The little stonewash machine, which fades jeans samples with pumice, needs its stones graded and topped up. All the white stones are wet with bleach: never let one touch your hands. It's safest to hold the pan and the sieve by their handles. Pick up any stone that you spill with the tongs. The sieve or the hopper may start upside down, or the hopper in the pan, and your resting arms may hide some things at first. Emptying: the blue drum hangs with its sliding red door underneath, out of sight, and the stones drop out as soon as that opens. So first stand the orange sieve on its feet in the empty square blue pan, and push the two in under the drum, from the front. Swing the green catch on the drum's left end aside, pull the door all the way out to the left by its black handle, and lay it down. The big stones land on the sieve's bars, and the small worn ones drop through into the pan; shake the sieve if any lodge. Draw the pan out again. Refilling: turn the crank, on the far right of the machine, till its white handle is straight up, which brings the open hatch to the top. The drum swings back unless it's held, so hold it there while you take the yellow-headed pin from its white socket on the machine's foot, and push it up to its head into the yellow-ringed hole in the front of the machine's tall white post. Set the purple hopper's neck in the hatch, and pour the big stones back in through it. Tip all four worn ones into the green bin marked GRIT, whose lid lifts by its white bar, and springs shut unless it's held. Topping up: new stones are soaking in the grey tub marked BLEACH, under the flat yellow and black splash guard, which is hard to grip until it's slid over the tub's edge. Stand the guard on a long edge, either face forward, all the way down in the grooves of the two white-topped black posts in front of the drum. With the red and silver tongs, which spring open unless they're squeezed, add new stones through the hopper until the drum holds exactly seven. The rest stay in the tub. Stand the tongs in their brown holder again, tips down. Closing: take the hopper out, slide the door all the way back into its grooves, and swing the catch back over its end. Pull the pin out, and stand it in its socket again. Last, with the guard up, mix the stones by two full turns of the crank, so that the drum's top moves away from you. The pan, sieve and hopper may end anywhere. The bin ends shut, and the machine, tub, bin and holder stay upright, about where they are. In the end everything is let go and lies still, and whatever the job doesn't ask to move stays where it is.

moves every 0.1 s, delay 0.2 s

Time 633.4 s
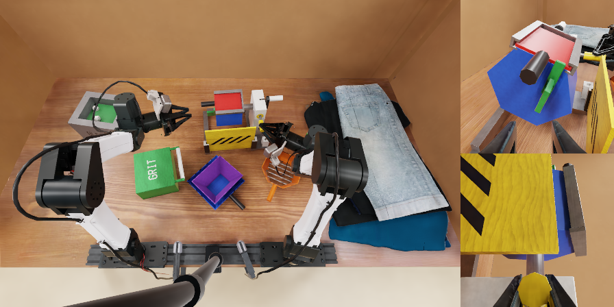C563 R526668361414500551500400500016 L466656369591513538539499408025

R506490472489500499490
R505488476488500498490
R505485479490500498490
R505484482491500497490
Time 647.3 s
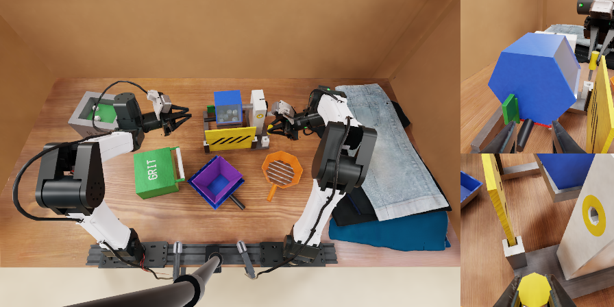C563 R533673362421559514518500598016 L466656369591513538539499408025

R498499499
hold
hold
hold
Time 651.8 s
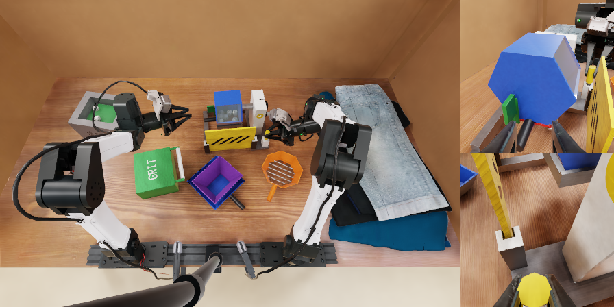C563 R532682362419557514518501598016 L466656369591513538539499408025

R502503500
R502503500
R502503500
R502503500
R501502499
R502502499
R502502499
R502502500
R502502500
R502502500
R502502500
R502502500
R502501500
R501501500
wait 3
R501501500
hold
R501501500500499499514
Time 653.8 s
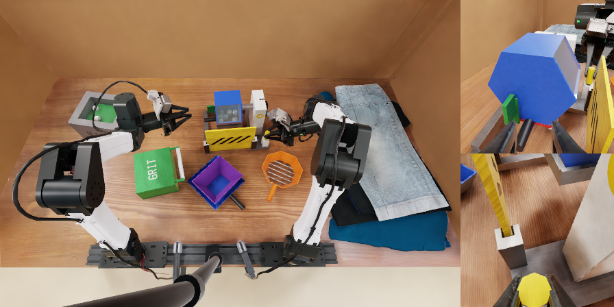C563 R532682362419557514518500598016 L466656369591513538539499408025

R501501499500499499514
R501501500500500499511
hold
hold
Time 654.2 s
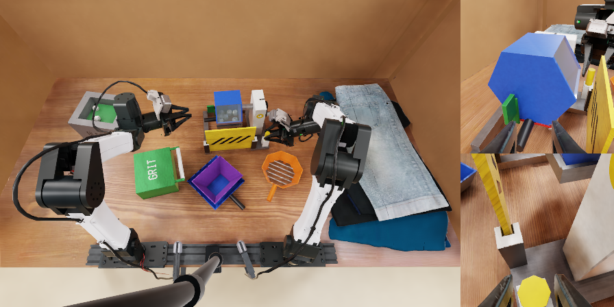C563 R532683362419558514518501598029 L466656369591513538539499408025

hold
R519485501501500499500
R537471502503501499500
R545465506503504500500
R545468507502506501500
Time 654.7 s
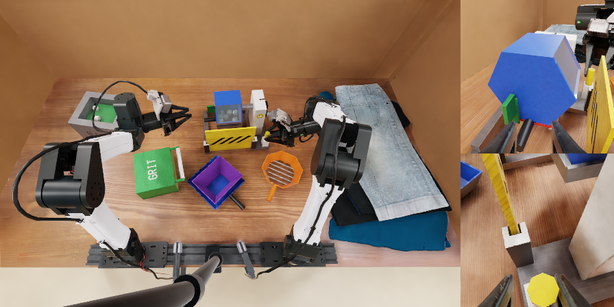C563 R535679361419558512518506598029 L466656369591513538539499408025

R527481506495508503500
R514491508491510505500
R506495508486513507500
R504493508483516509500
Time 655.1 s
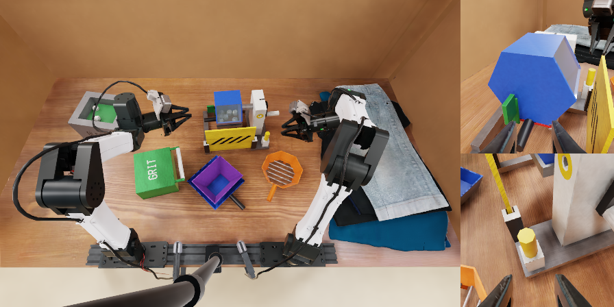C563 R547673362419556516527512596029 L466656369591513538539499408025

R504491509482518511506
R504489510481519511506
R504490510481520512505
R504491510480520512500
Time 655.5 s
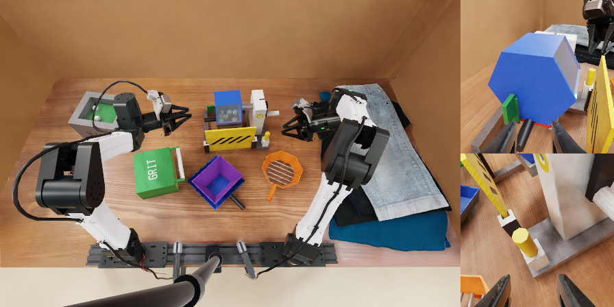C563 R547672362418554518538529588034 L466656369591513538539499408025

R504492508479520512500
R503492506479519513500
R502492505479519513500
R503491505479519513500
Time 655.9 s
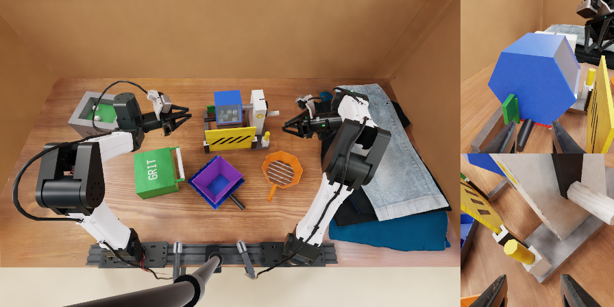C563 R548672365417551523550548572036 L466656369591513538539499408025

R503490505479520513505
R503487505480520513505
R502484504479520513500
R502479504480519512500
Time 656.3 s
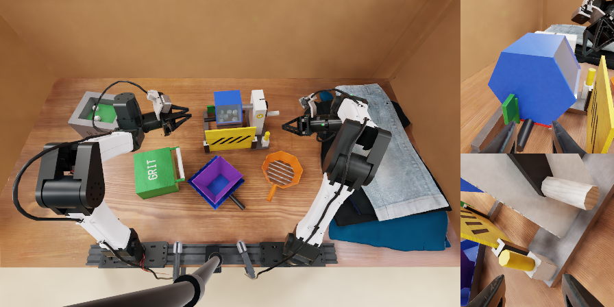C563 R549674367417548528555566551041 L466656369591513538539499408025

R503477505482519512500
R504477505482519512500
R504478504481519512505
R503479504481519512505
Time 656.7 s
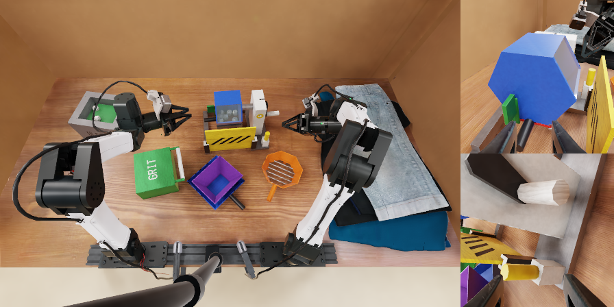C563 R550674369418547533556579526041 L466656369591513538539499408025

R503478503481519512500
R503478503481519513500
R503478503481519512500
R504478503481519512500
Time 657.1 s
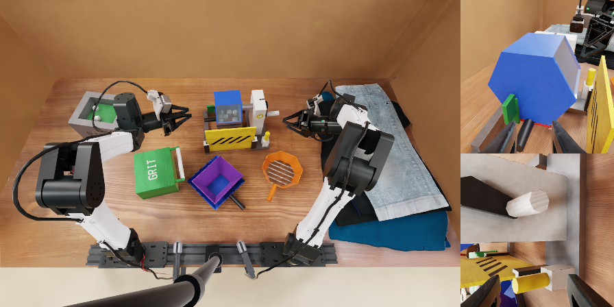C563 R551673371421547539550586500045 L466656369591513538539499408025

R504478503481519512505
R504478503481519511505
R504479502481519511500
R504479502481519510500
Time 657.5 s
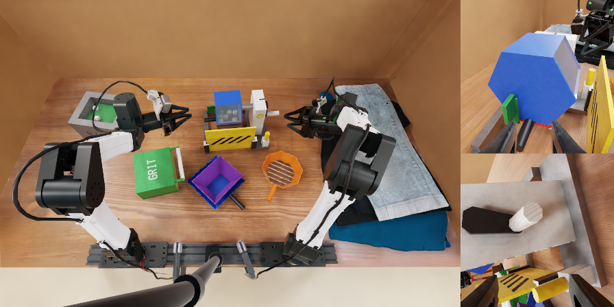C563 R551671373423546544538589475050 L466656369591513538539499408025

R504479503481519510500
R504480503481519509500
R502482504481519509505
R501485505481519509505
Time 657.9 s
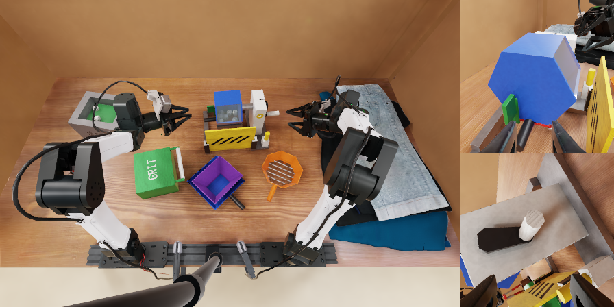C563 R553668374427547549522585452050 L466656369591513538539499408025

R496492507486514506500
R490498507491509504500
R489501506495504502500
R490501504496503501500
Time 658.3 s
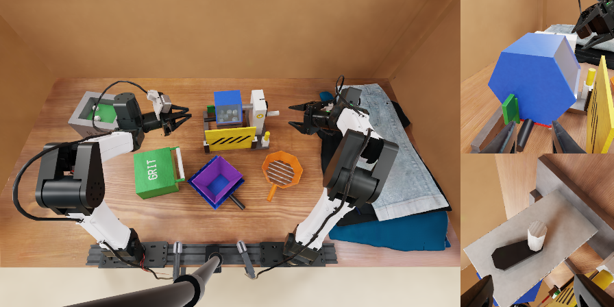C563 R552669377430549552507577437054 L466656369591513538539499408025

R493502505
R494504504
R494506503
R494507503
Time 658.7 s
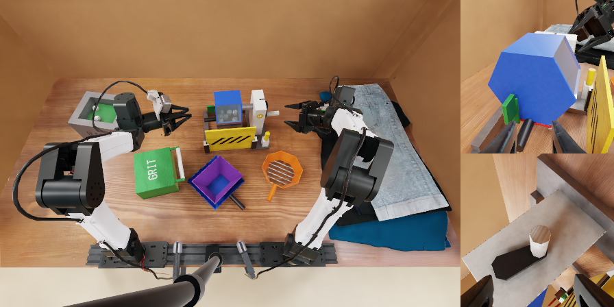C563 R550669379431549553506576436054 L466656369591513538539499408025

R494508504497500500500
R495508503
R497505503
R499500503
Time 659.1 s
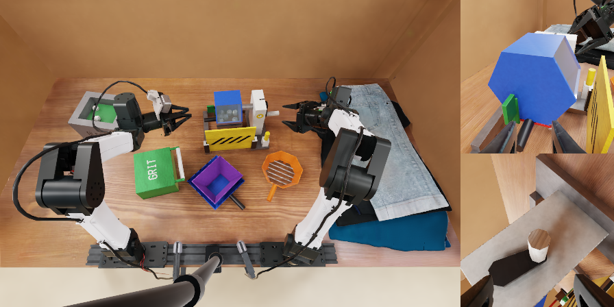C563 R549672379430550552505575434054 L466656369591513538539499408025

R499498503
R499498503
R499498502
R499498502
R499497502
R500497502
R500497502
R500497502
R500497502
R500497502
R500497502
R500497502
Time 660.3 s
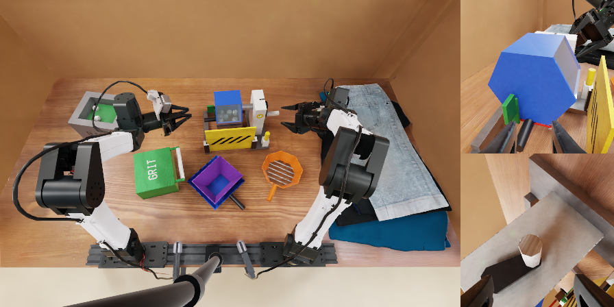C563 R548673379431551551505575434054 L466656369591513538539499408025

R500496503
R500497502
R500498501
hold
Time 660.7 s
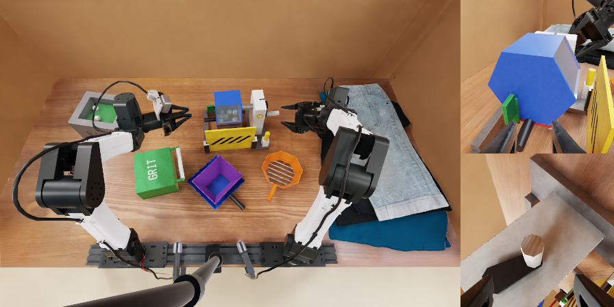C563 R548672380431551551506575434054 L466656369591513538539499408025

hold
R494504505
R489508509
R486511510501500501500
R488512507
R491513503
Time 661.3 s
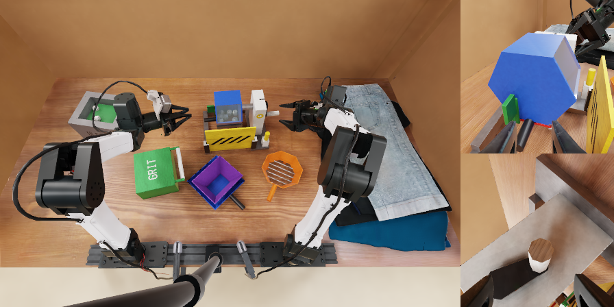C563 R545672383431550552507577436054 L466656369591513538539499408025

R493514501496501501500
R493515500496501501500
R494514500497500501500
R494513501
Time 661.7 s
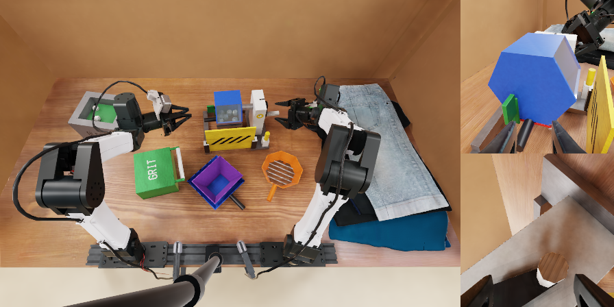C563 R543674385430549552506577436054 L466656369591513538539499408025

R494513501
R495511501
R497508499
R499507498
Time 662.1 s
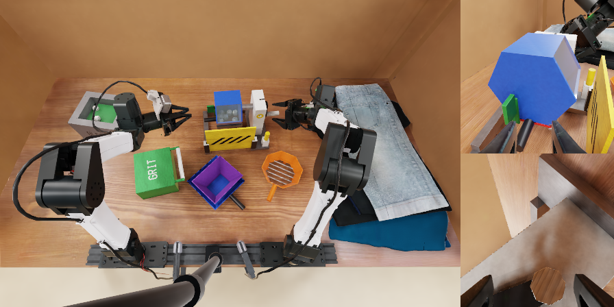C563 R541676386430549552506576436054 L466656369591513538539499408025

R500507498
R500507498
R500507498
R500507498
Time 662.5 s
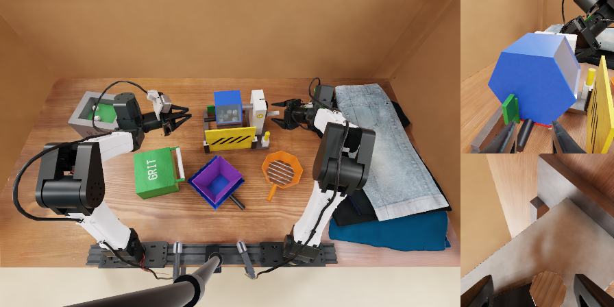C563 R540676386430549552506576435054 L466656369591513538539499408025

R500507498
R500507498
R500507498
R500507497
R500506497
R500504498
R500503498
